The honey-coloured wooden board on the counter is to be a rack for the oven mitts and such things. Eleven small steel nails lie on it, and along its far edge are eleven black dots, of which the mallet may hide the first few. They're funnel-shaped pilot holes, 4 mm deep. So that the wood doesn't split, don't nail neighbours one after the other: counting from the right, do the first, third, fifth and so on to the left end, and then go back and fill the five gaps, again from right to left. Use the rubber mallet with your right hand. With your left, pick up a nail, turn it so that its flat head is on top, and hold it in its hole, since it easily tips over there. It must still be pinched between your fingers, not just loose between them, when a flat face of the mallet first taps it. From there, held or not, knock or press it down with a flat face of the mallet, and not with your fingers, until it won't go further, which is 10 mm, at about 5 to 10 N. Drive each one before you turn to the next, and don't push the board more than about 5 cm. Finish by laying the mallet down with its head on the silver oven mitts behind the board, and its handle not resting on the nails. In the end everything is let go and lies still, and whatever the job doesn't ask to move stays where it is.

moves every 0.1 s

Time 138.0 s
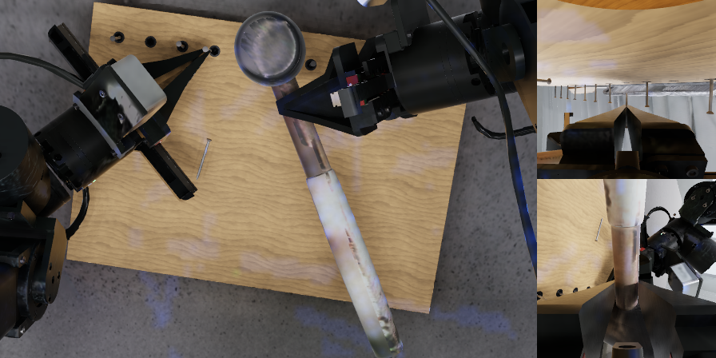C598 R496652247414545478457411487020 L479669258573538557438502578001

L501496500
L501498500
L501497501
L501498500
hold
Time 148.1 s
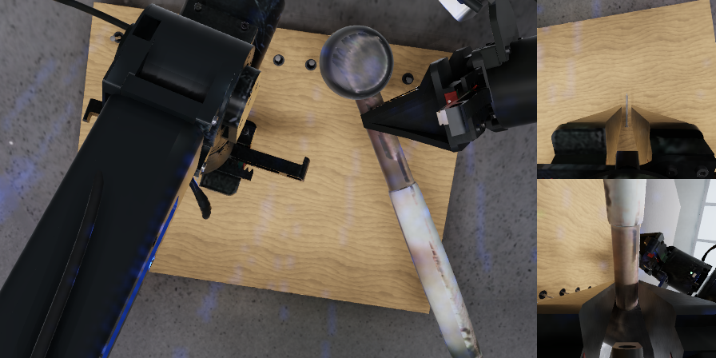C598 R511652245413544477459410485020 L477672233490594468405500530009

L501506502
L501507502
L501506501
L501504501501500500491
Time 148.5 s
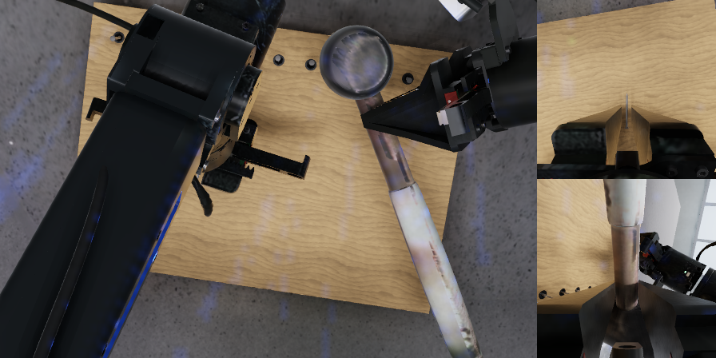C598 R511652245413544477459410485020 L477674233490594468405500530005

L501502501501500500491
L499502502
L498502502
L498502502
L498502502
L498502502
L499502502
L499502502
L498502502
L498502502
L498502502
L498502502
L499497502
L499493502
L497489505507499490500
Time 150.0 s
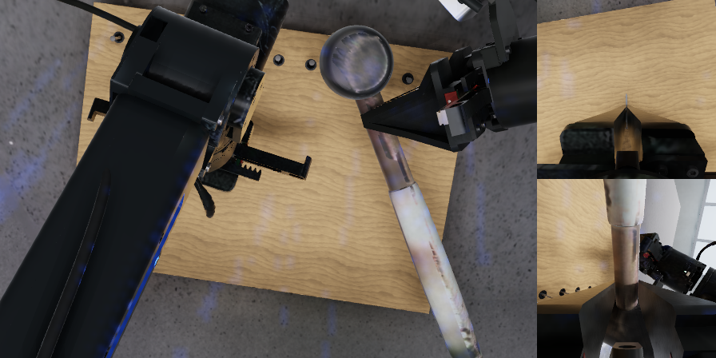C598 R511652245413544477459410485020 L477674232490595469405500531001

L498485508512498479500
L498483522524500466500
L495485531532502460500
R488497503 L494486539539507460500
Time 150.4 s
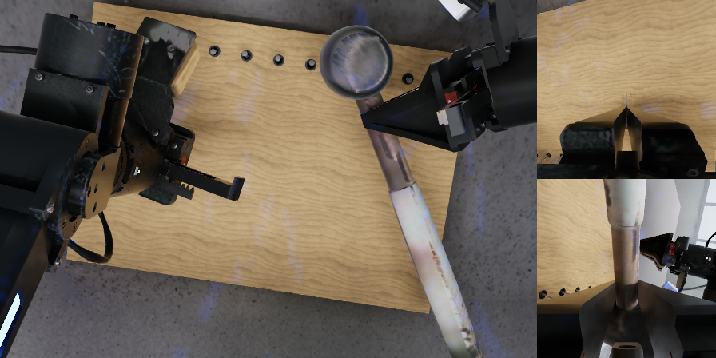C598 R511652245413544478459410485020 L471671237527596496409527531001

R477493505500500499490 L494486543544510463500
R461493508 L496485543549514469500
R450495509500500499490 L495484543552515474500
R449501511 L496484540553516481500
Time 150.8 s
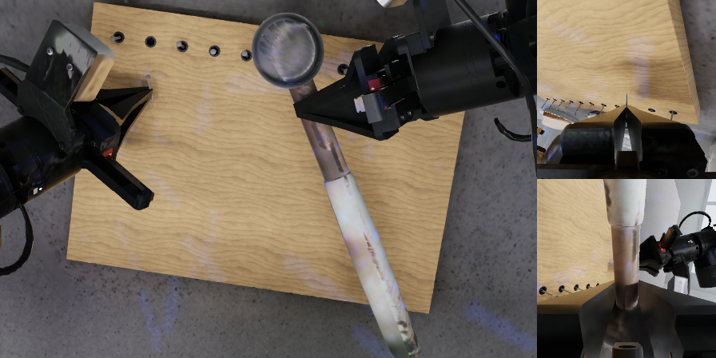C598 R496649247414545477458411484020 L466671250560570539425531559001

R452506512499501500490 L497486535553516486500
R463511509 L501488526543514491500
R474510509498502500490 L504490518534512495500
R487507508 L505490509520508498500
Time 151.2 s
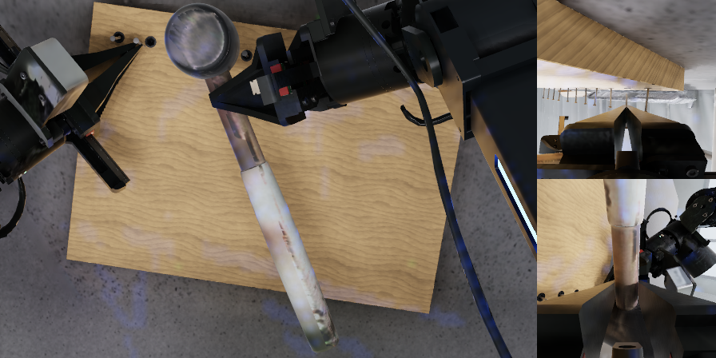C598 R483651249413544476458410488020 L465671259571542557436506577001

R495505505 L504491503510505499500
R499504503 L503492501505503499500
R499504503 L503494500503502499500
R499503503 L503495499502502499500
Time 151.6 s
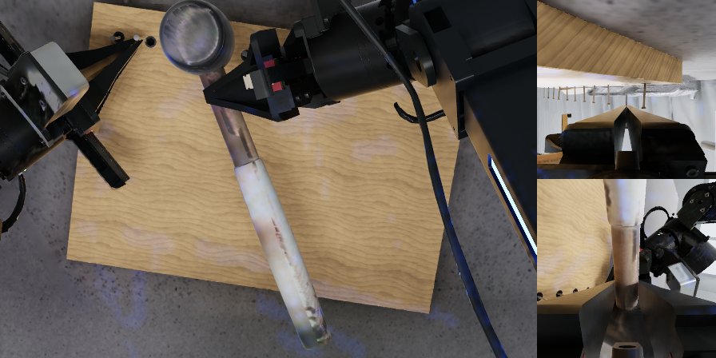C598 R482652249413544476458410488020 L465670260572539558437502578001

R499504502 L503496499502502499500
R500503502 L502496500
R500502501 L501497500
R500502501
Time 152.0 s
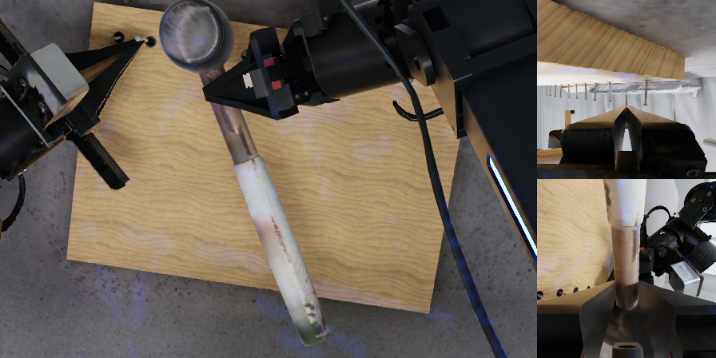C598 R482652249413544477458410488020 L465669260573538557438501579001

hold
hold
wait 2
R495500501 L500502500
R490500502 L500505500
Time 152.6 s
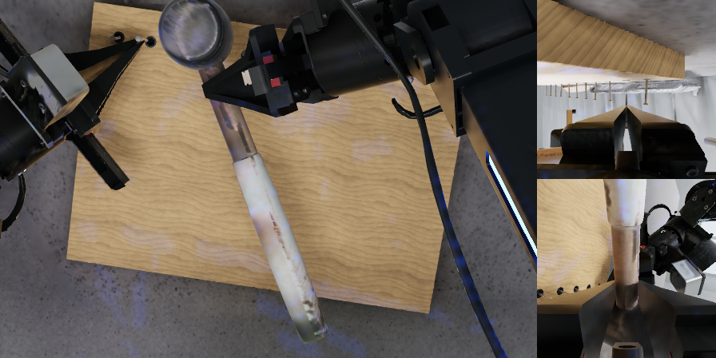C598 R482652250413544477458410488020 L466669260573537557438501579001

R484501503 L500508500
R480501502500499500490 L500509500
R486501501 L500506500499500499500
R489502502 L500505499
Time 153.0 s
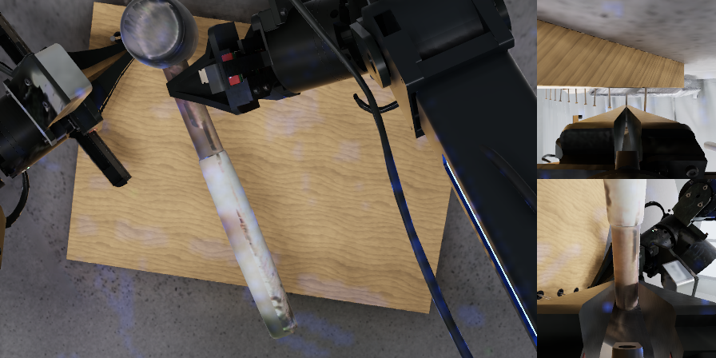C598 R475652250413544476458410486020 L466671260573537557439501579001

R490504503 L500505499
R490504503 L499505499
R492503502 L499505500
R493503501 L499504500
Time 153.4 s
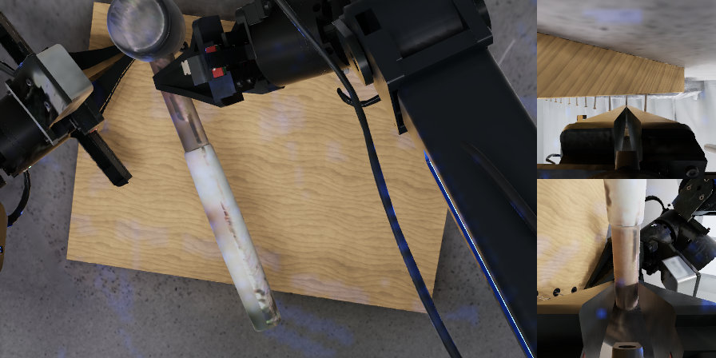C598 R472654251413544476458410487020 L466672260574537557439501579001

R494504501 L500504499
R494506502 L500504499
R496506502 L500504499
R498506501 L500503499
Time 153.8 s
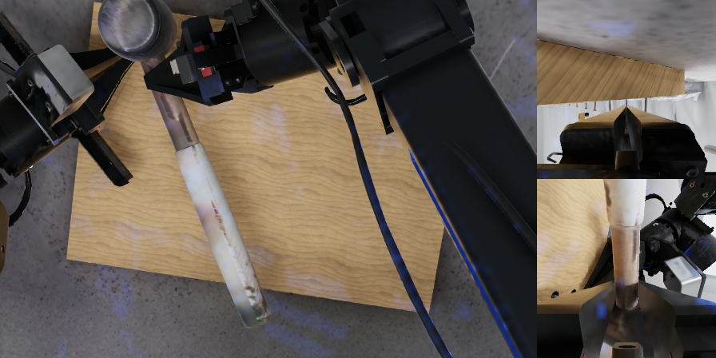C598 R471656252413544476458410487020 L466672260574537557439501579001

R500504501 L500503499
R500502501 L500502499
R500502501
hold
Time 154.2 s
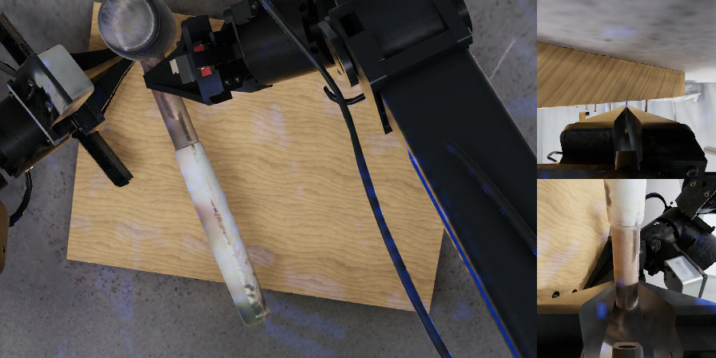C598 R470656252413544476458410487020 L466673260574537557438502579001

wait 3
R501505500
R502508499
R502509498
R503509498
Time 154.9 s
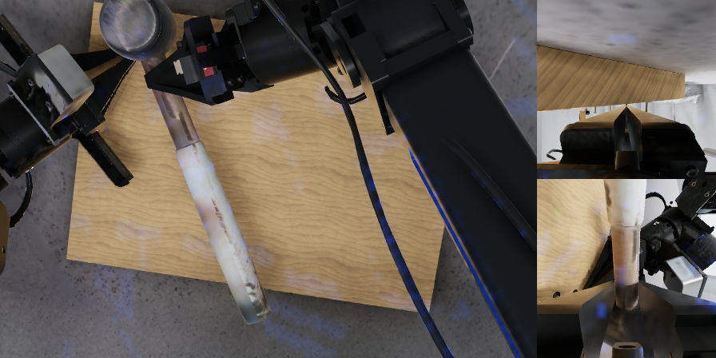C598 R470657252412542477460409486020 L465673260573537557438502579001

R503510499
R503510499500501497490
R503510499500501497490
R503511499500501496490
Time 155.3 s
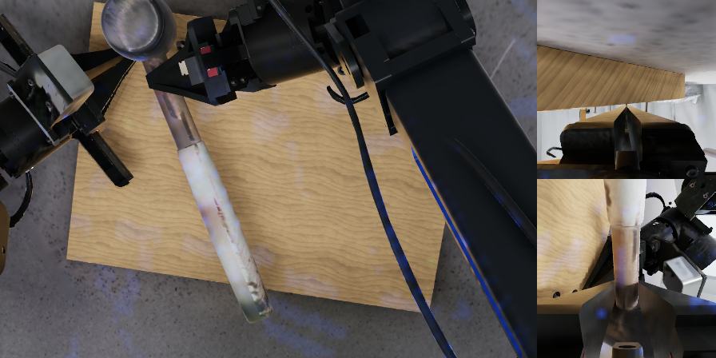C598 R471657252412541476462409486020 L465673260573537557438502579001

R503511499500501495490 L500500500500500500514
R503512499500501495490 L500500500500500500509
R502513499500501495490 L498500499500500500505
R503514500500501495490 L496500498
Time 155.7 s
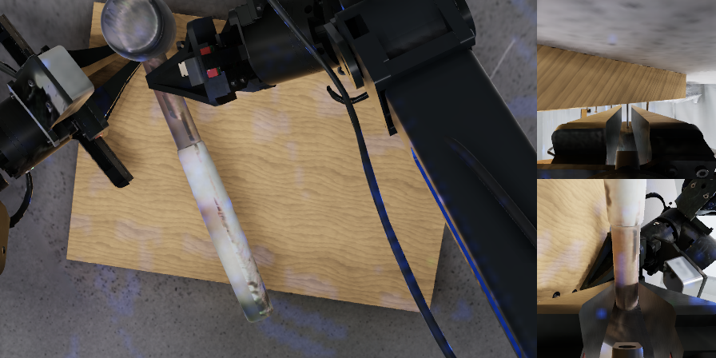C598 R471657252412541477462409485020 L465673259574537556438502579009

R503515500500501495490 L490497494
R503515500499501495490 L486495491
R503515499499502495490 L483492489
R503516498498502495490 L480491487
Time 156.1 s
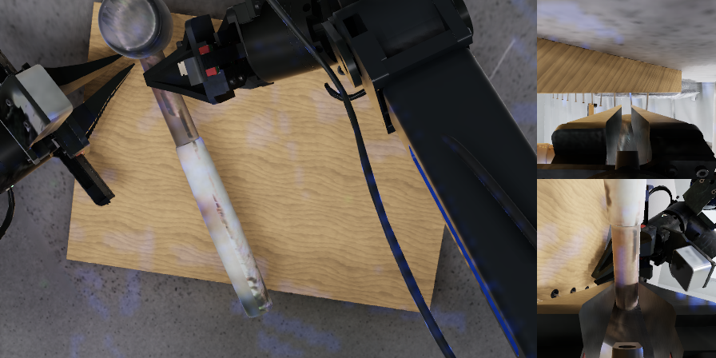C598 R470657252411540477463409483020 L461671255574537556439503579009

R504516498498502494490 L482492487
R504515499498502494490 L484494488
R504515499498502494490 L491497493
R504515499498502494490 L497499497
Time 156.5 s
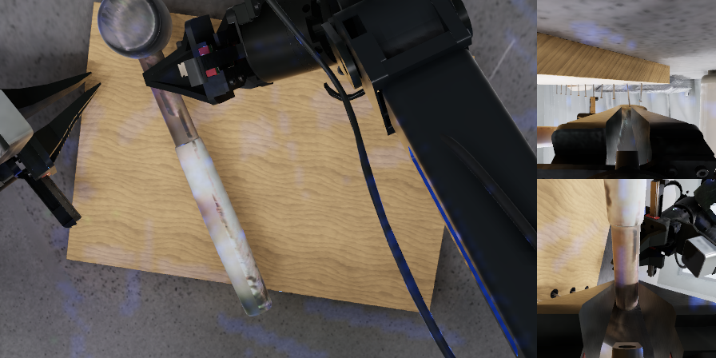C598 R470657252411540477464408483020 L455669252574537557438502579009

R504515499498502494490
R504515498498502494490
R504514499498502494490
R504513499498502494490
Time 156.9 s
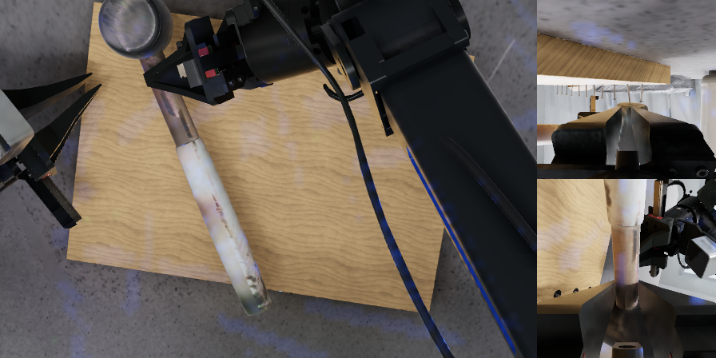C598 R470658252412541477462409483020 L455669252574537557438502579009

R504509499498501495490
R503509499498501496490
R502507500
R501504500
